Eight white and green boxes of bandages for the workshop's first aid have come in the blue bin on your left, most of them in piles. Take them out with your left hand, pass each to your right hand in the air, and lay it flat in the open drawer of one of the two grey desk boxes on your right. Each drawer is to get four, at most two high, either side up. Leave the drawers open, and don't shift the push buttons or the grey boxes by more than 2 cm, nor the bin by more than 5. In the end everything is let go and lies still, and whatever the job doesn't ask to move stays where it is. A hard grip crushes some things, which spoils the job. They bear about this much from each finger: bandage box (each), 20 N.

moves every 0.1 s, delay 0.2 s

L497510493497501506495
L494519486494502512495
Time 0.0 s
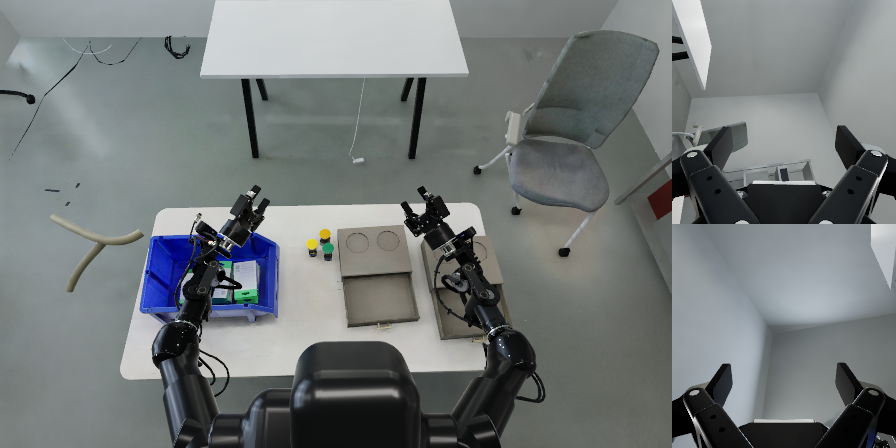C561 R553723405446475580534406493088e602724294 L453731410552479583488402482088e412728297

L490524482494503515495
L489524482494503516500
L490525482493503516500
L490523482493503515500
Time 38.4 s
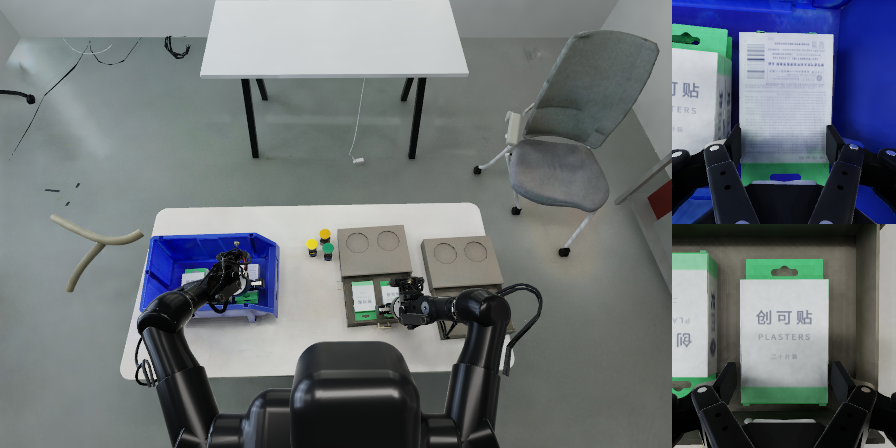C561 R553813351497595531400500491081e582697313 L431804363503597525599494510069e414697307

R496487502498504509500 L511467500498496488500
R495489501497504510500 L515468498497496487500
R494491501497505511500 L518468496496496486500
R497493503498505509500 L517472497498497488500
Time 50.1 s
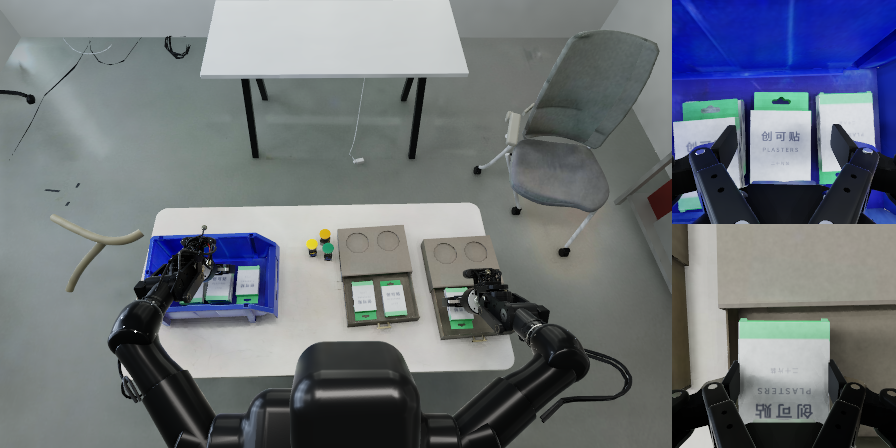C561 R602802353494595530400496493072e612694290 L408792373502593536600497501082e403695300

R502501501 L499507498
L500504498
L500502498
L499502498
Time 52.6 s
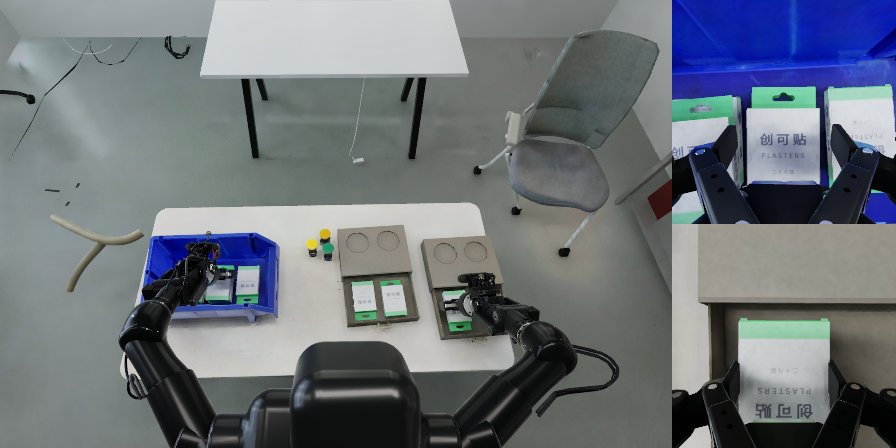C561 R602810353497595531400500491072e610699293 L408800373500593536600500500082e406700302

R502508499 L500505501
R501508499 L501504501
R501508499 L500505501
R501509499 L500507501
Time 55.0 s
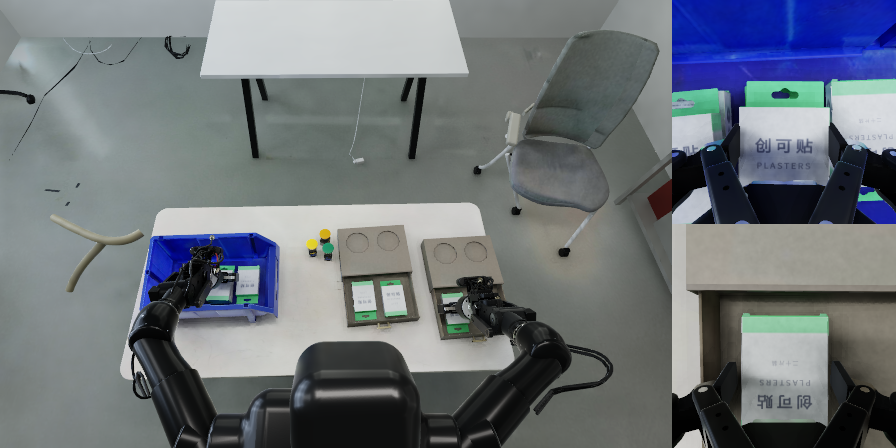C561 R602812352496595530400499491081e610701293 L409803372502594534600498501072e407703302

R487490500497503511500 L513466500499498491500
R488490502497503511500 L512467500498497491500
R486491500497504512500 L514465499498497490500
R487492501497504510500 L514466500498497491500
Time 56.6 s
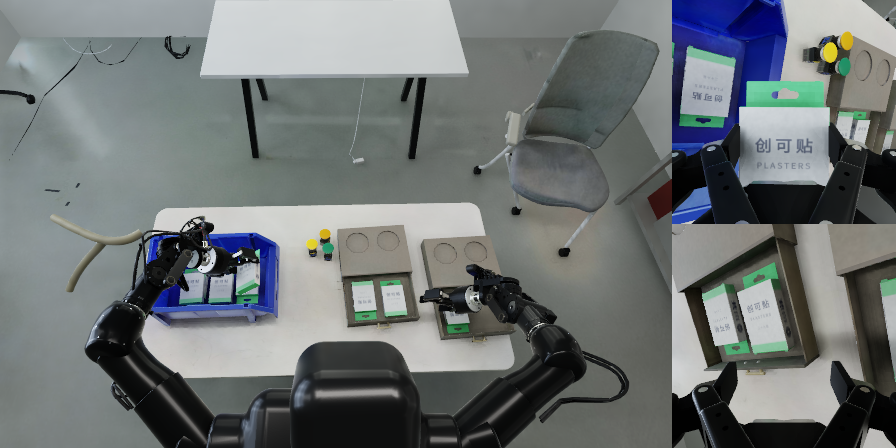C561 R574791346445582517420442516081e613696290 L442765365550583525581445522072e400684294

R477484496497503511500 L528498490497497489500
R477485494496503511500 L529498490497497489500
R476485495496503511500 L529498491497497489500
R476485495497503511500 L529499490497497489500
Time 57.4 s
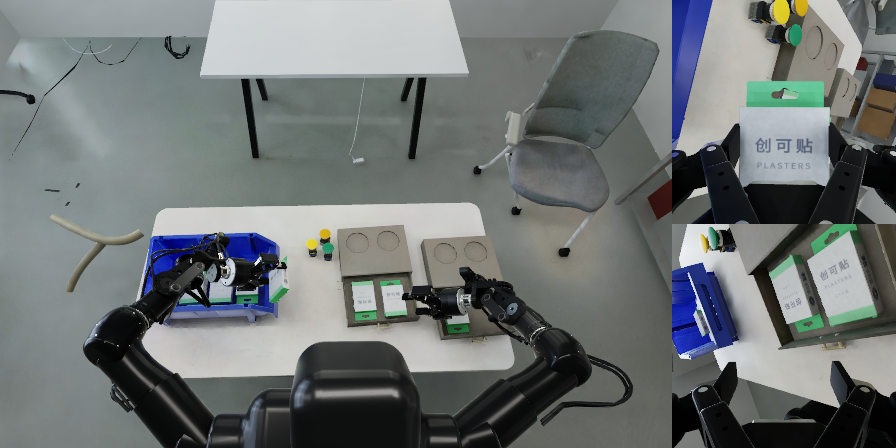C561 R555779342424563515442424529081e614695288 L465763358571566525558426534072e399687294

R475485494497503511500 L530500488496498489500
R477485494497503511500 L530499489496498489500
R477485495496503511500 L530499489497497490500
R477484495496503511500 L531499489497497489500
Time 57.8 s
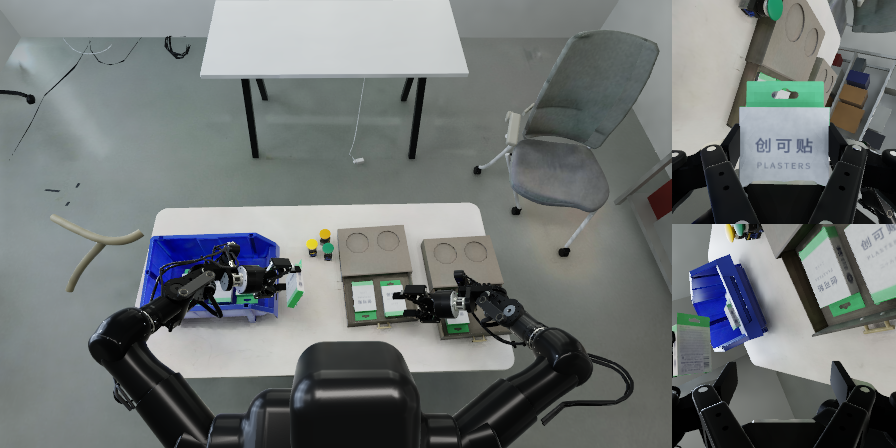C561 R545772340416552516455418536081e614695288 L477762355579556525544419539072e399690295

R476484494497503511500 L531499488496498489500
R475485494497503510500 L530500489496498489500
R476485494496503510500 L530499489497497489500
R476485494496502511507 L530500488496497489500
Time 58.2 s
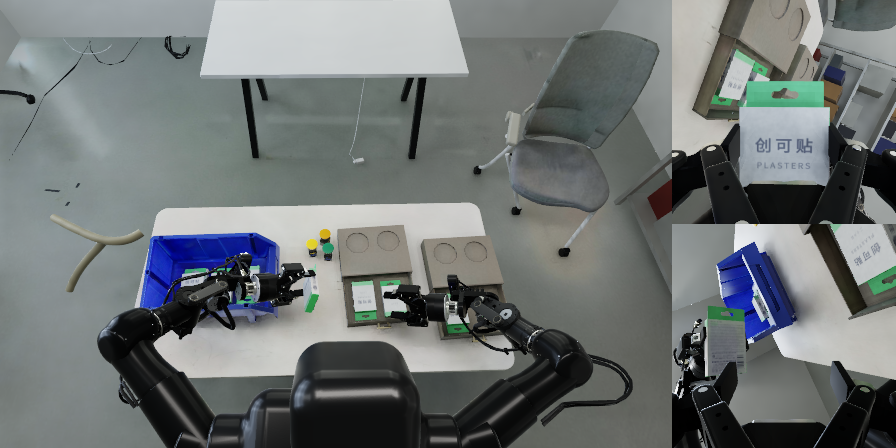C561 R537766338410540518470414542081e614695288 L488762351585544527530415544072e401695297

R476485494496502511507 L531499488496498489500
R485491497498501507505 L519500492498499493500
R486492497498501506500 L517500493498499494500
R485491497498502506500e502509497 L518499495498498494500
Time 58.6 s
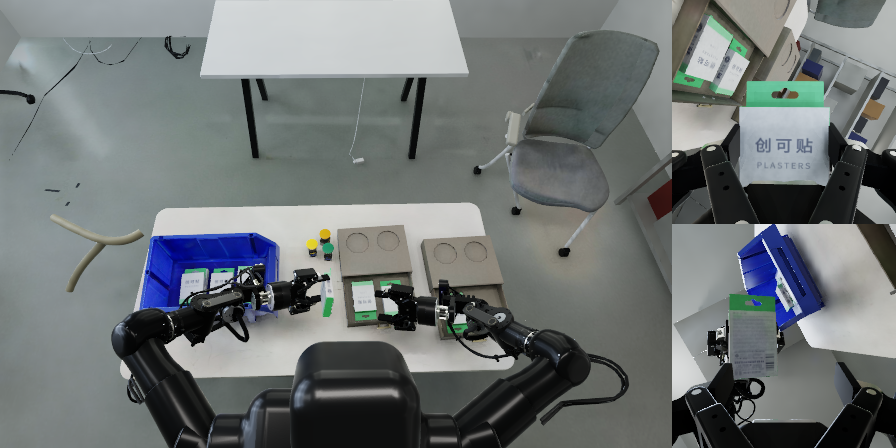C561 R528761336406529519483413547086e613697288 L500762348590533529516414548072e403701300

R484490496498502507500e502510496 L520498492497499493500
R492494498498501505500 L512499495498499496500e502511500
R493496498499501503500 L509500497499499497500e501510499
R492495499499501503500 L509499496499499496500
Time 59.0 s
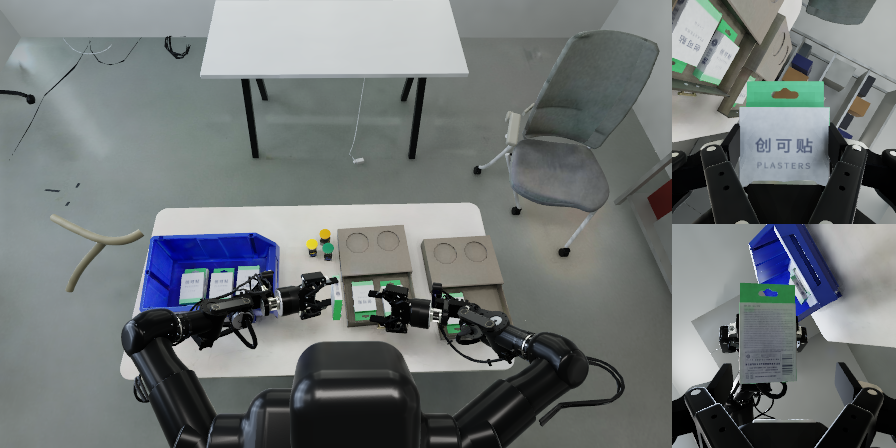C561 R523757335405522520491414550087e614699288 L506761346592527530508414551072e406706301

R491494498499501504500 L510499496499499496500
R493495499499501504500 L509499497499499497500
R493495498499500503500 L509499497499500497500
R493495499499500503500e502508496 L508499497499500497500
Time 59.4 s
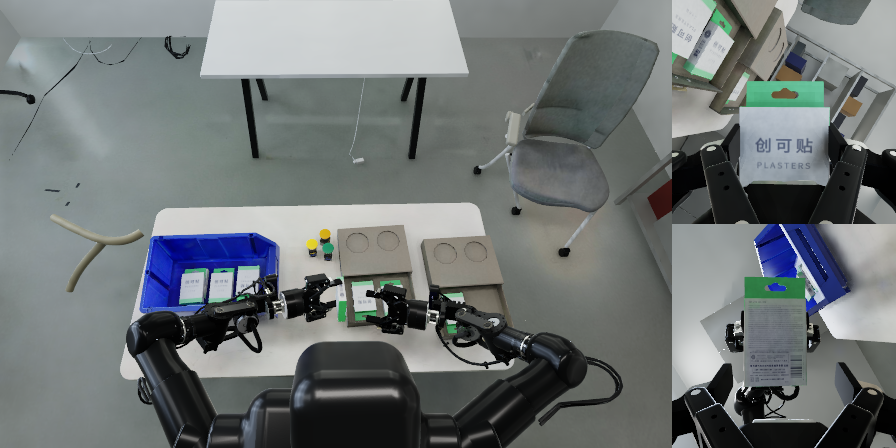C561 R521756334404518522495414551087e614700288 L509761345592523531504415552072e406709301

R492495499499501503500e502509496 L507499498499499497500
R496497499499501503500 L505499499
R498499499 L503499499
L501498500
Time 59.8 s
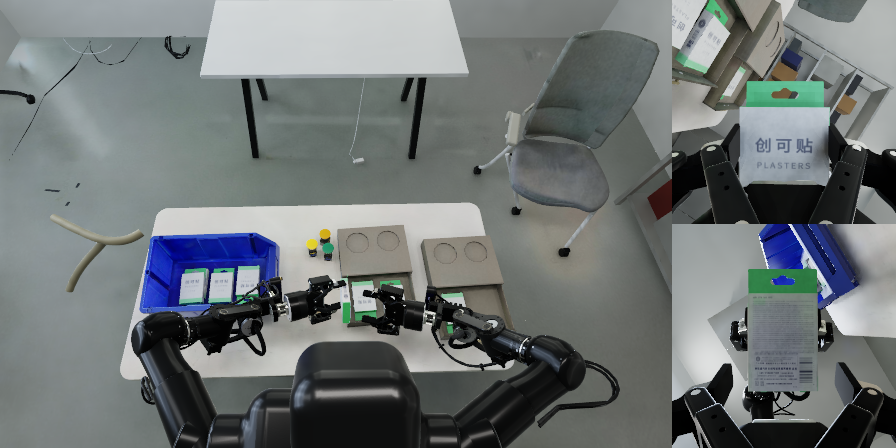C561 R518754334404515522499414552087e614702287 L512761344593520531501415553072e408711302

hold
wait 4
R492501503
R486502505501499500500
R487501503
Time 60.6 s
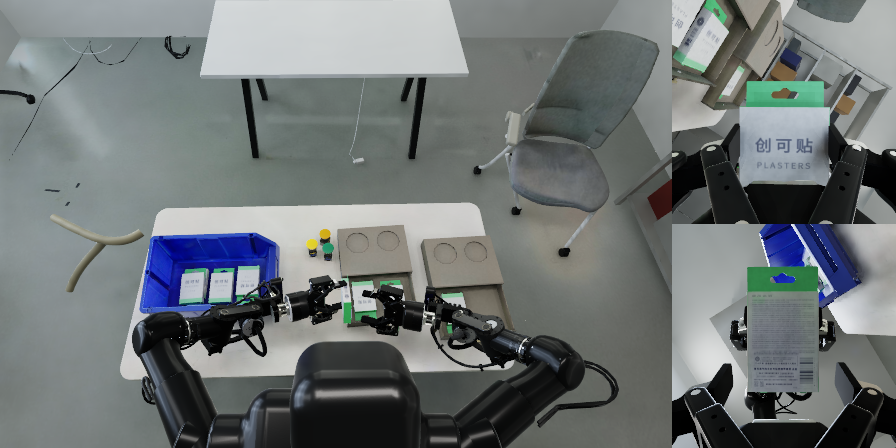C561 R517754334404514522500415552087e614703288 L512761344593520532500415553072e408711302

R489501503
R490501503
R490500503
R492500503
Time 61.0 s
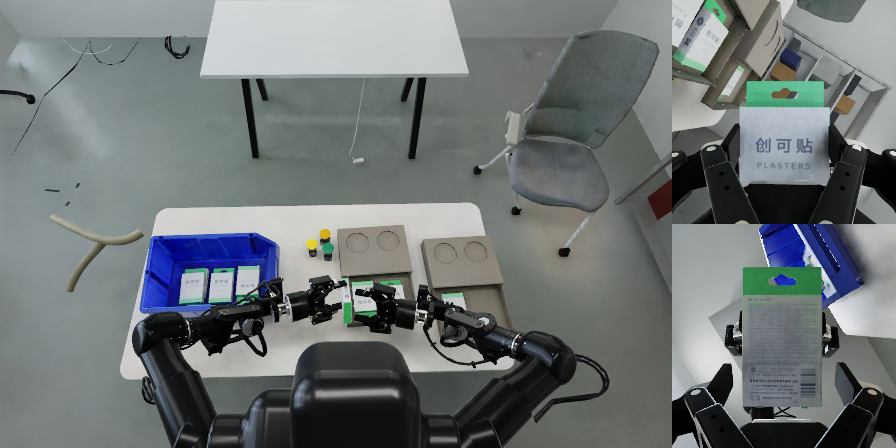C561 R513755335403514522499414551087e612705290 L512761344593520532500415553072e408711302

R493500502
R493501502500499500495
R493500502500499500495
R494500502500500500495e499505500
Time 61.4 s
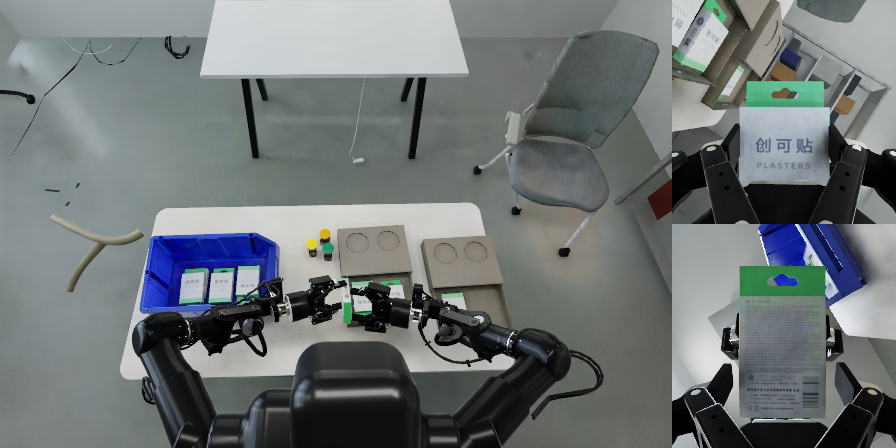C561 R510755336403514521499414551086e610706292 L512761344593520532500415553072e408711302

R497500501501500500495e501505498
R499500500500500500495
R500500500500500500495
R500500500500500500495
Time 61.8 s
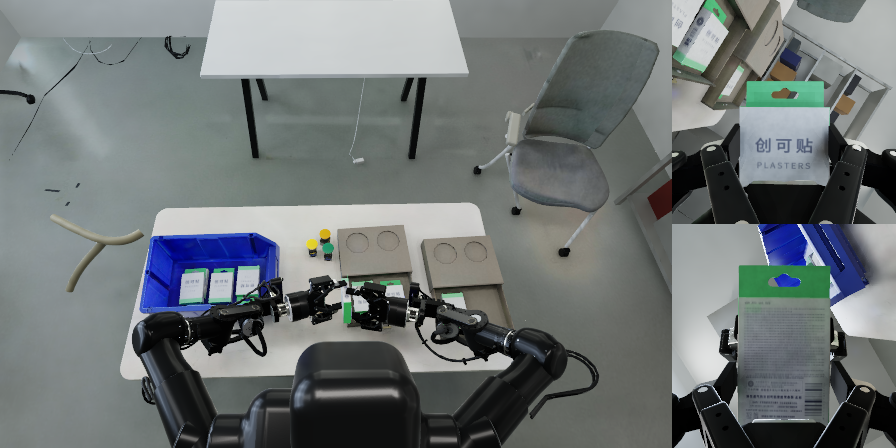C561 R508755336403514521499414551080e610708293 L512761344593520532500415553072e408711302

R500500500500500500495
R500500500500500500495
R500500500500500500495
R500500500500500500495
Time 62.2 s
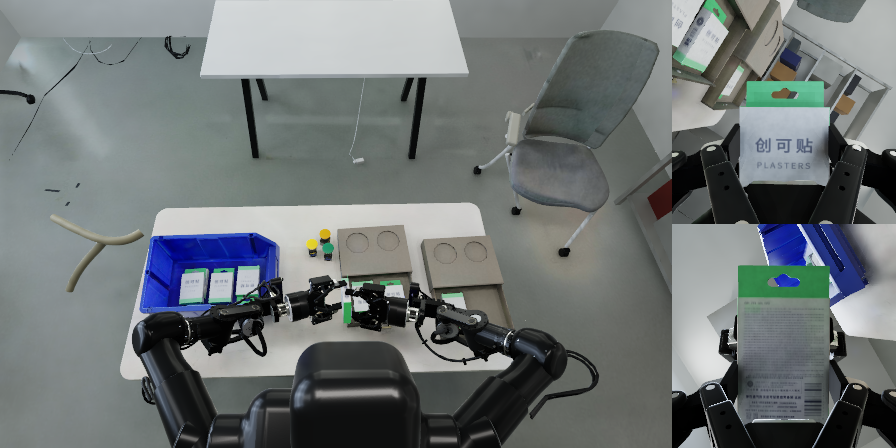C561 R508755336403514521499414551073e610708293 L512761344593520532500415553072e408711302

R500500500500500500495
R500500500500500500495
R500500500500500500495 L500500500500500500516
R500500500500500500506 L500501499500500500516
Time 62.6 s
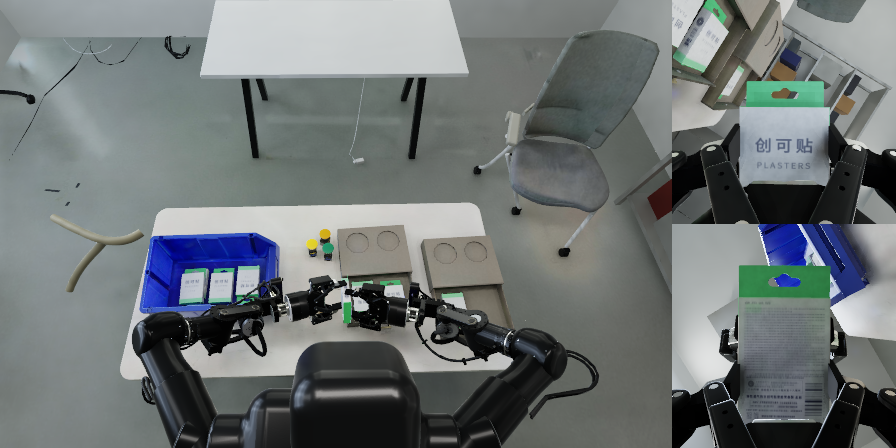C561 R508755336403514521499414551070e610708292 L512761344593520532500415553072e408711302

R511499497 L489499496501500500512
R523498495500500499500 L477497493
R530503497501500496500 L469500498500500504500
R529507499501499495500 L468502503501501507500
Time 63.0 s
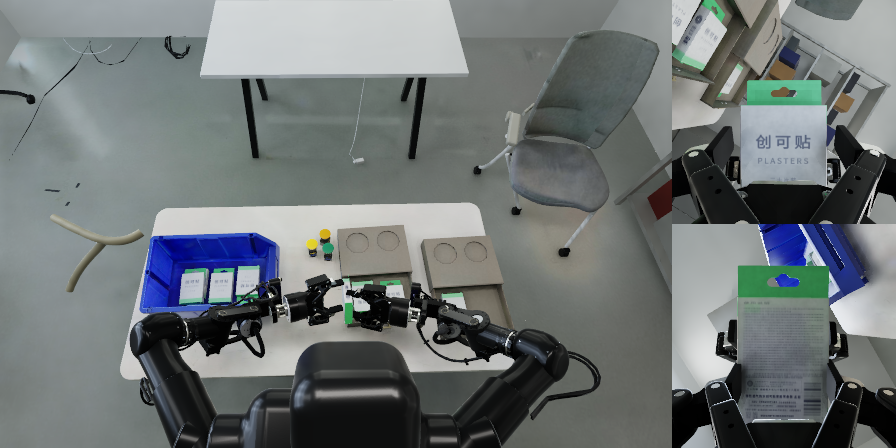C561 R510755335403514520499414551069e611707291 L510760342593519531500415552087e406710301

R529511502502499493500 L468501508502501508500
R528514504503499491500 L468503509503501509500
R527514504503498491500 L468504511503501510500
R527514504503498492500 L468504511503501510500
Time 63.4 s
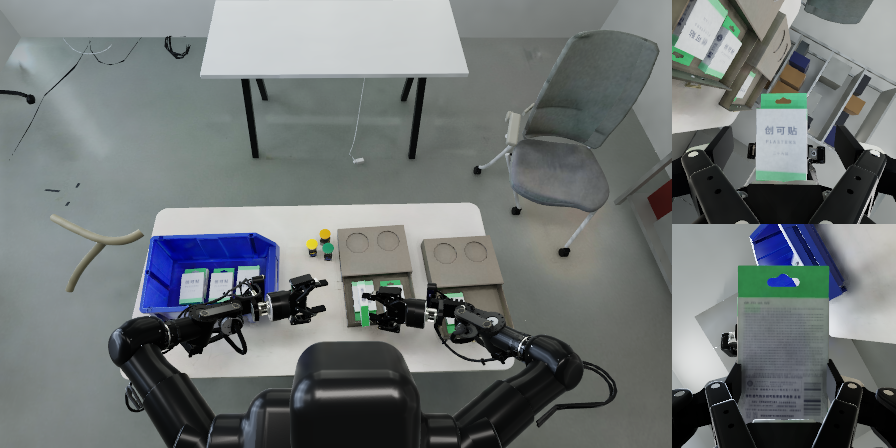C561 R521758335404521519491413549069e614704287 L498760343592526529508414551088e400704296

R527515504503499492500 L468503512503501510500
R527514504503499492500 L468504511503501510500
R527515503503498491500 L468503511503501510500
R527515504503498491500 L468504511503501510500
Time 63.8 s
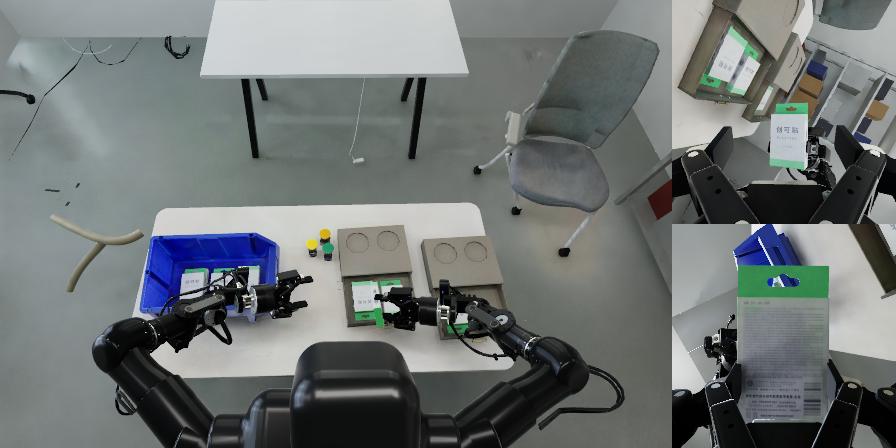C561 R531764336406531517479413544069e615702286 L486762346588537528521415548088e396698293

R527514504503499492500 L468503512503501510500
R527513505503499492500 L468504511503501510500
R527513504503498492500 L468503511503502509500
R526513504503498492500 L468503511502502509500
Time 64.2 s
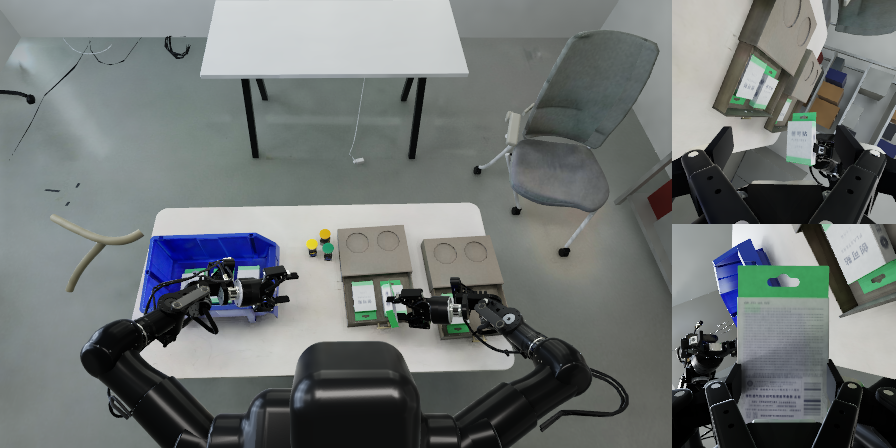C561 R542770337410542515467414540069e616701285 L474763349583548527534417544088e395694291

R526514504503499492500 L467504512503501510500
R527513504503499492500 L468504511503501510500
R527513504503499492500 L468504510503501510500
R527513504503498492500 L468503510503501510500
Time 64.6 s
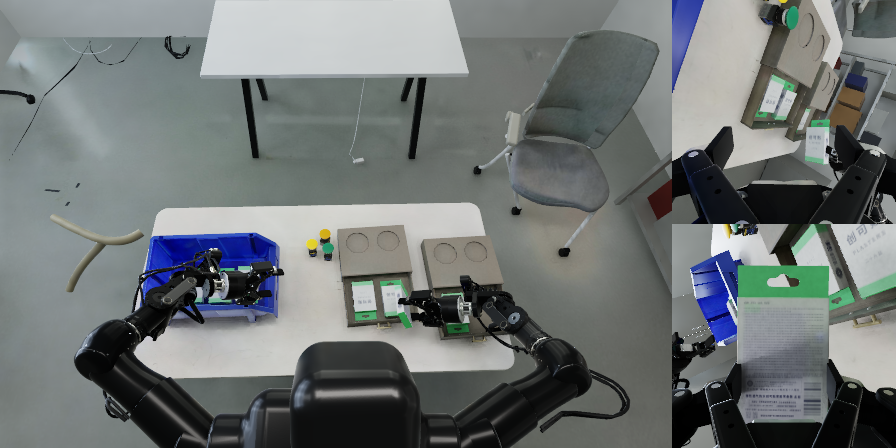C561 R552776338415551514456417535069e616701284 L462764352578557526545421540088e394691289

R526513503503498492500 L468504510503501510500
R525513504503498492500 L468505510503501510500
R525513503503498491500 L468506509502501510500
R525513503503498491500 L468507509502501510500
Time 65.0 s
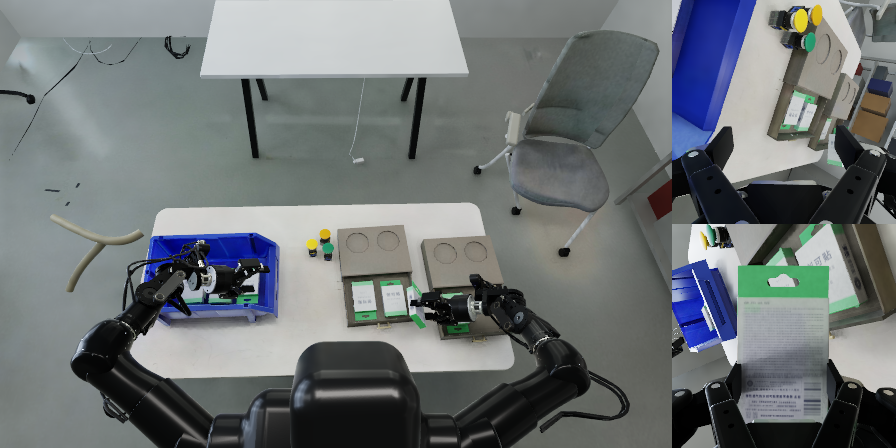C561 R563782339421560514445422530069e616702284 L450765355570567526557426536088e393689288

R526512504503498491500 L468508509503502511500
R527512504503498491500 L470508508503502511500
R526512503504498491500 L471508508503502511500
R526511503504498490500 L471509508503502511500
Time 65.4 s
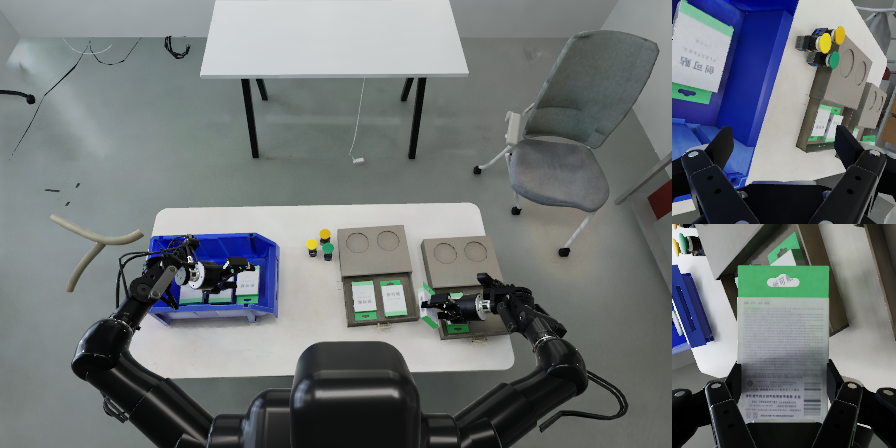C561 R573787340429570514434429524069e616702284 L438768358560575527568434532088e394689288

R527511501503497490500 L471510508503502511500
R530510502504497489500 L471511507503502511500
R529509504504497489500 L472513505502502511500
R528508503504497489500 L472514505502502511500
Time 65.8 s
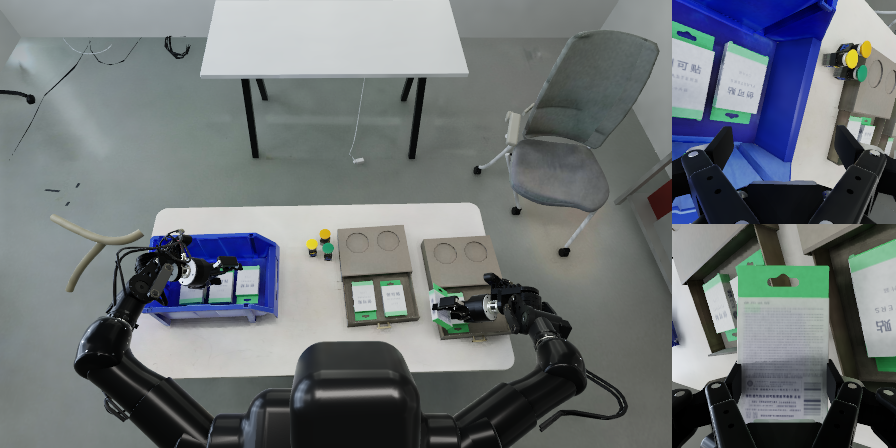C561 R584792341439578515424437518069e616702285 L426772361549583528579445527088e394689289

R528507504504497488500 L472515506503502511500
R529507503504497488500 L472515505503502511500
R529506503505497488500 L472516504503502512500
R531506502505497487500 L472516504503502512500
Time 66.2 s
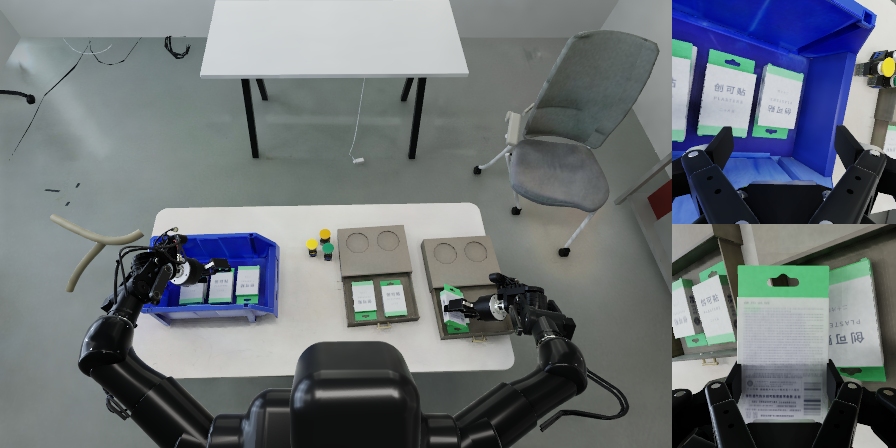C561 R595796342452586517414450511069e616701284 L415777363536588530588457522088e395690290

R529505501504497487500 L474517504502502512500
R528504502504497487500 L474518504502502512500
R529503502505496487500 L474518503503503512500
R529503502505496487500 L473518502503503512500
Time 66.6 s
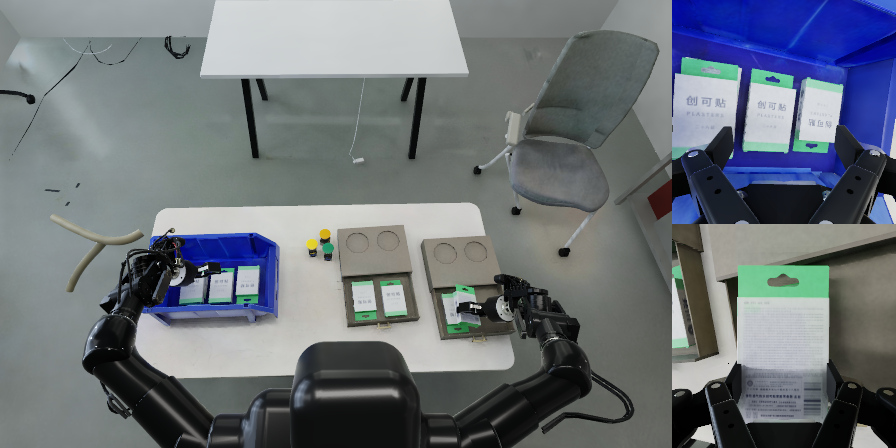C561 R607799343468592521406466504069e617700283 L404783365522592532594472517088e395692291

R527503501504496487500 L476517502502502511500
R522502501503497489500 L480515502502502509500
R517501501503498492500 L483512501502501508500
R510500500502499496500 L490507500501500504500
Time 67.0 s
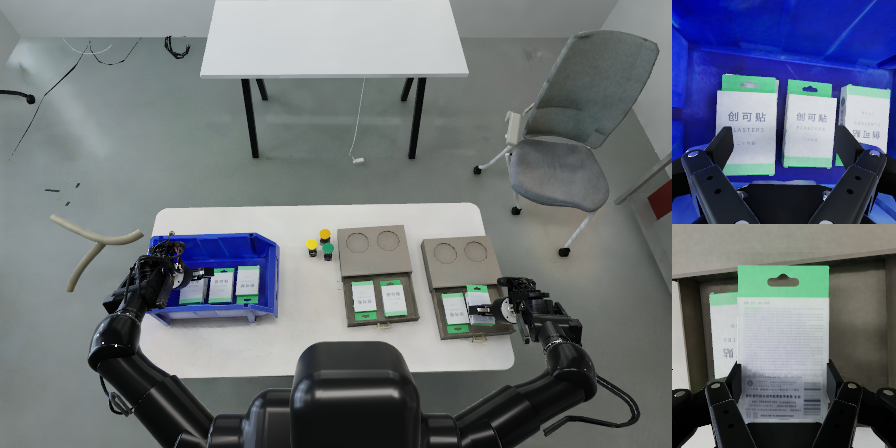C561 R619801344484595526401484497069e618698282 L394789366508593535598486513088e396694292

R508500499501499496500 L493506500500501503500
R510501499501498495500 L491507501500501504500
R509501500502498496500 L490507501501501505500
R508501500502499496500 L492506500501501504500
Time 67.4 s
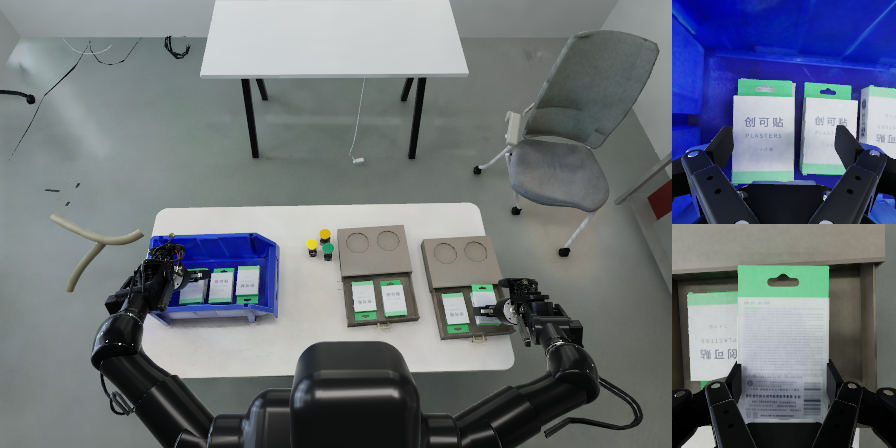C561 R623801345490595529401492494069e618698281 L390791367503593537599492512088e396695293

R508501498501500496500 L493506499500501503500
R508501498500499497500 L493506499500501503500
R508501499501499497500 L492505501501500504500
R506501500 L494504500
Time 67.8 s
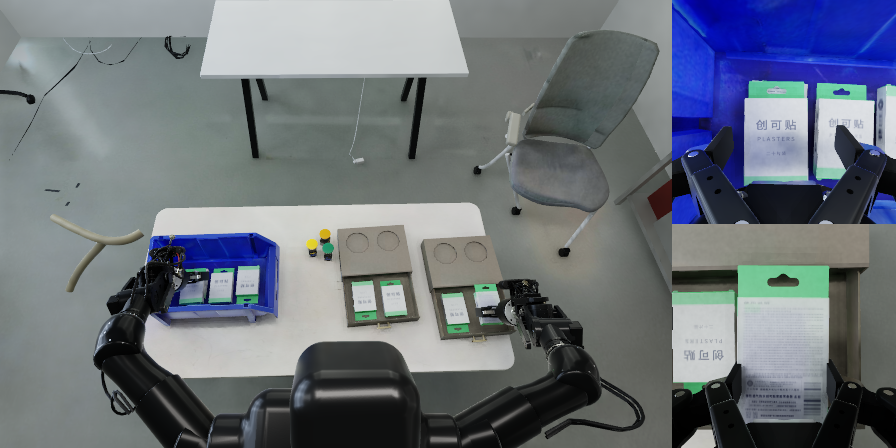C561 R626802345495595531400497492069e618697280 L387793367499593538599497510088e397697293

R502501499 L498503499
L500502499
hold
hold
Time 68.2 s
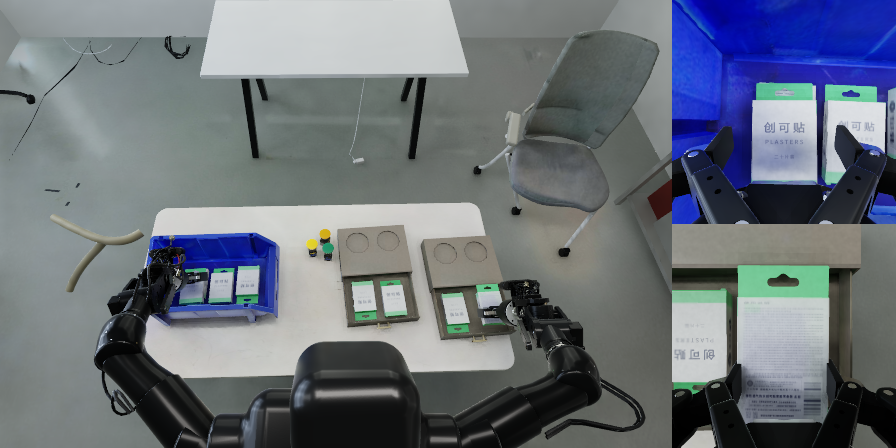C561 R628802345497595532400499492069e618698280 L386794367496592538599500510088e397698294

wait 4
R501508499 L499507501
R501516499 L499515503
R498521499 L499519502
R498520499 L499518502
R498514499 L499512501
R499511499 L499509501
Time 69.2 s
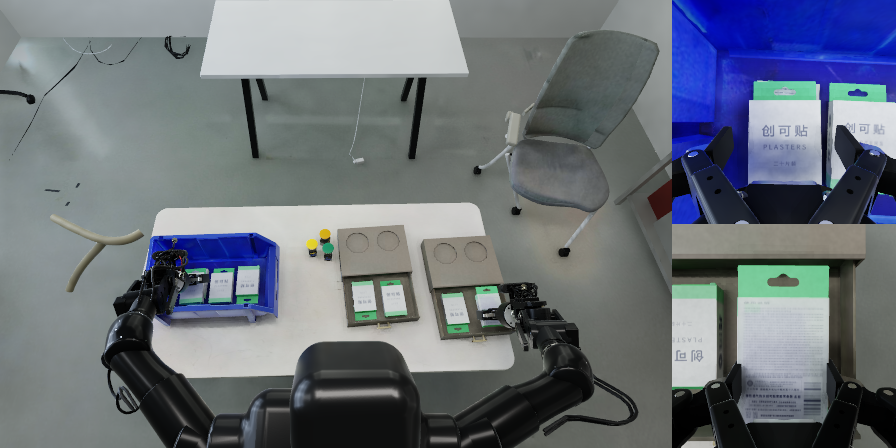C561 R629807345497595532400500492069e617701282 L386800368496592538599500510088e399701296

R498510501 L499508501
R498510500 L499508500
R498509500 L500507500
R499507500 L500505501
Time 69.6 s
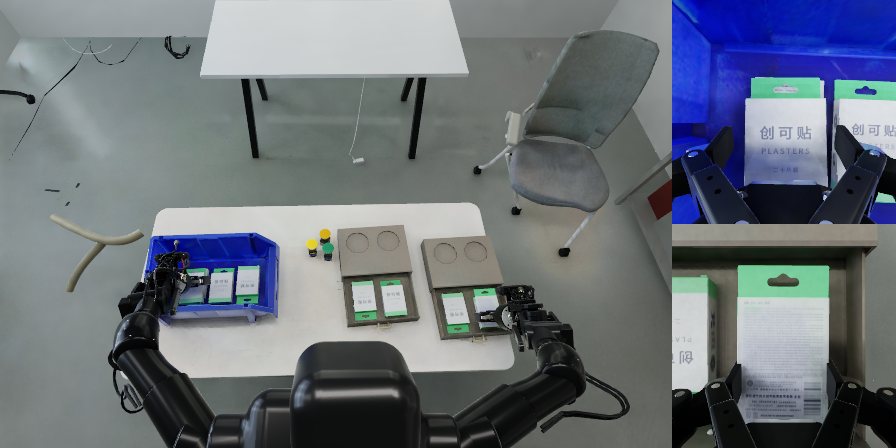C561 R629812345497595532400500492069e616705283 L385804368496592538599500510088e400705297

R498507500 L500505501500501500495
R498508500 L499506501500501500495
R498507500 L498505500500500500495
R499504500500500500514 L499502500500500500495
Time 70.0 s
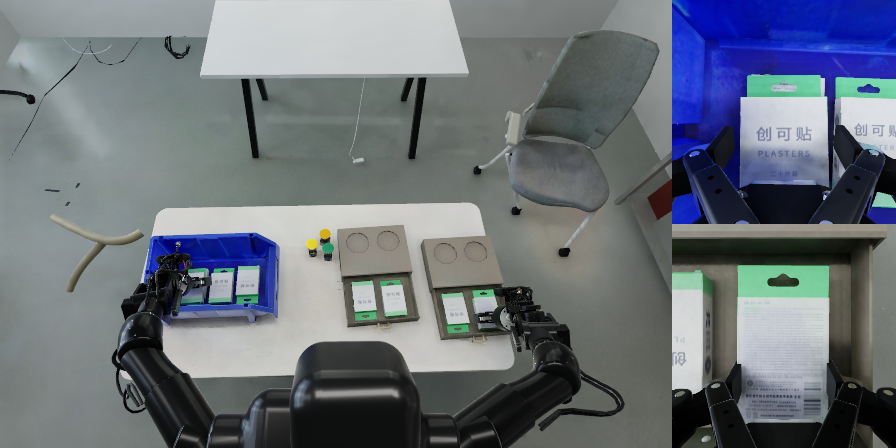C561 R629815345497595532400500492069e615707284 L386806368496592538600500510085e401707297

R499501500500500500512 L499500501500500500495
R499501500500500500508 L499499501500500500495
L499500500500500500495
L499500500500500500495
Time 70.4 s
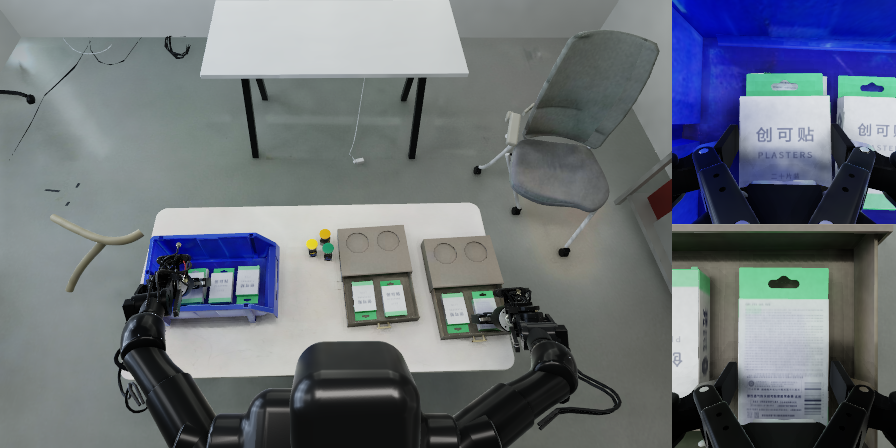C561 R629816345497595532400500492080e615708285 L385807368497592538600500509078e402709298

L499500500500500500495
L499499501500500500495
L500500500500500500495
L500500500500500500495
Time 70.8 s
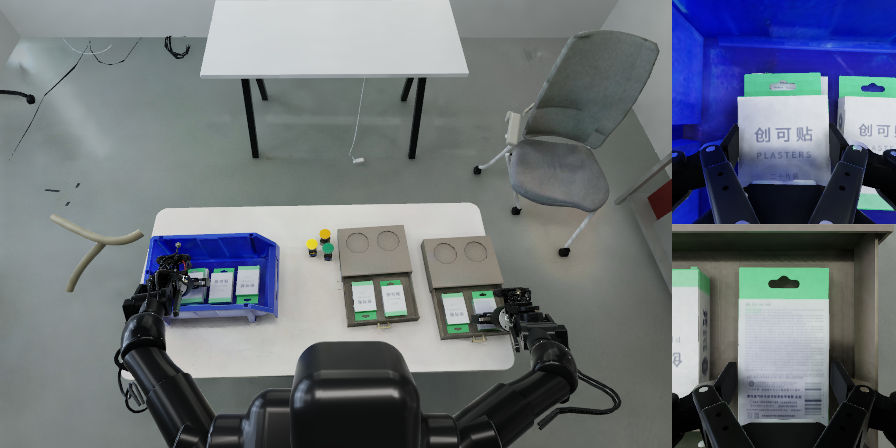C561 R629816345497595532400500492080e615708285 L385807368497592538600500509073e402709298

L500500500500500500495
L500500500500500500507
R499480500499500501500 L503482500500499498500
R499461500 L505464499500499497500
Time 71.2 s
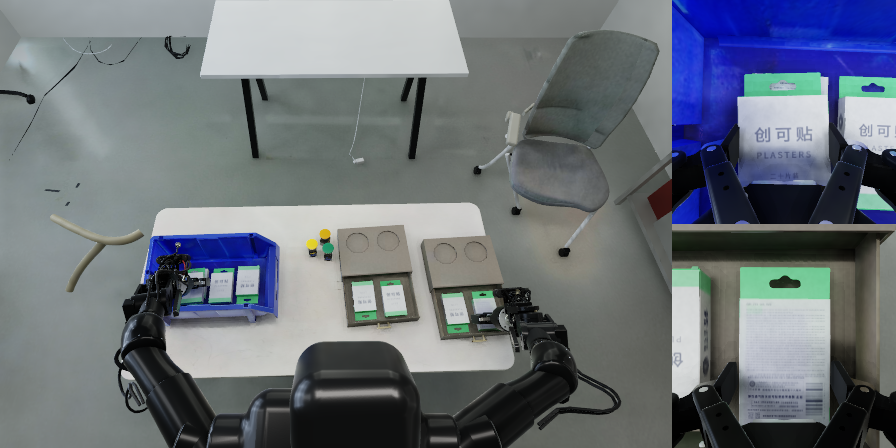C561 R628816345497595532400500492080e615707284 L385807368497592538600500509072e402708297

R500460504499502506500 L507455501500498494500
R497472503497503510500 L511459501499497491500
R499482502497503508500 L511469501499497492500
R488485502497503508500 L511470501500497491500
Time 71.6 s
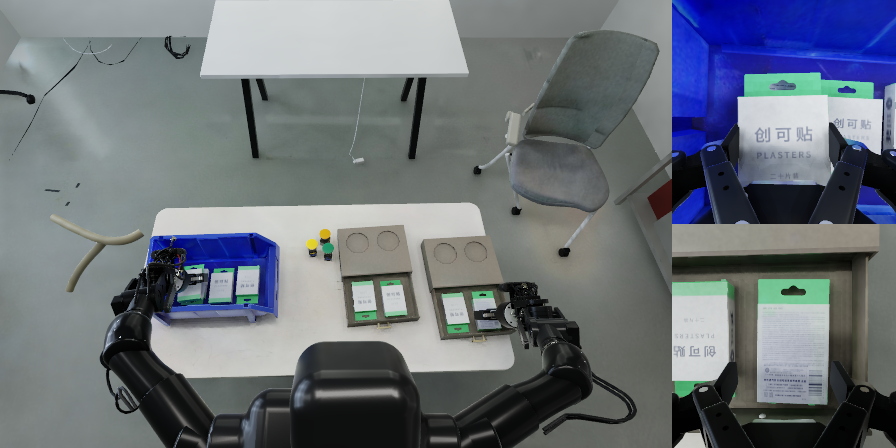C561 R626805344491596528401492493080e617700282 L388796367502593536599494511072e398699295

R475485500496503510500 L513467499499497490500
R476486501497503509500 L511470501500497492500
R475485502497503509500 L513472501500497492500
R470485500497503510500 L517472498498497490500
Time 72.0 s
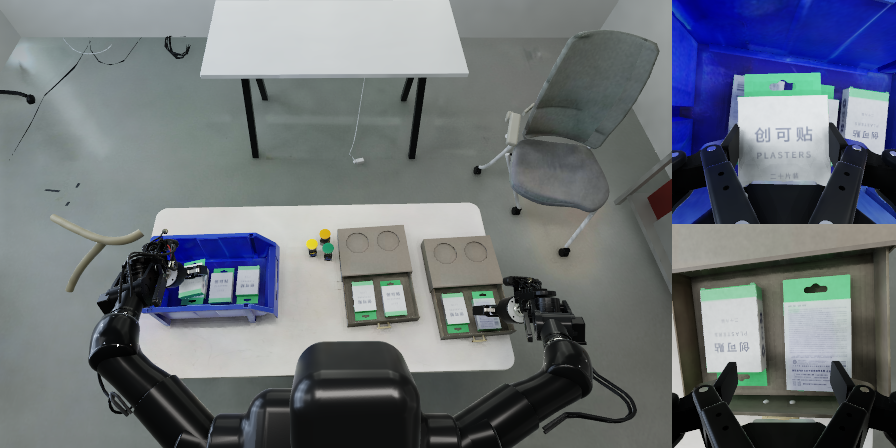C561 R620800343480595523402480498080e617699283 L393784366512593534597482516072e396693292

R471486501498502510500 L515473499499497491500
R472486500497502509500 L517478498499497491500
R469485500497503510500 L521480496498497490500
R471486501498503509500 L519483497499497491500
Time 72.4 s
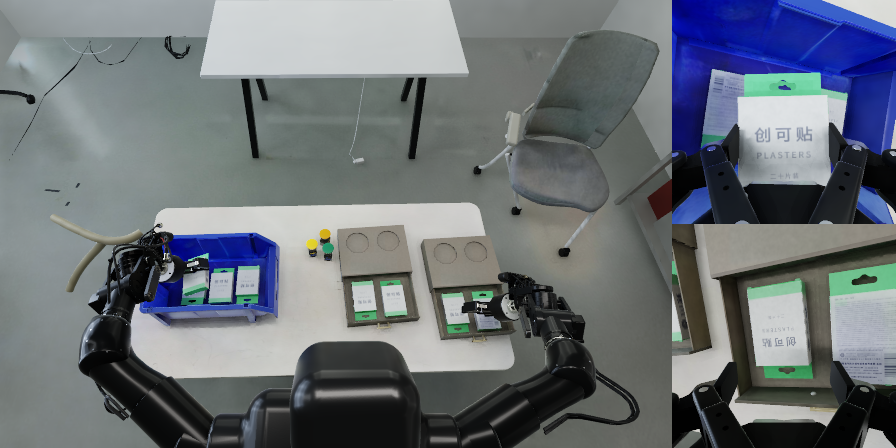C561 R608795342468593518406467504080e617697283 L400775365522592533593470520072e395688290

R472487500497503508500 L520485496499497490500
R468485499496502509500 L523486494498497489500
R470486500497502508500 L521488495499497491500e501490497
R471487500498502508500 L522490495499497491500e501490497
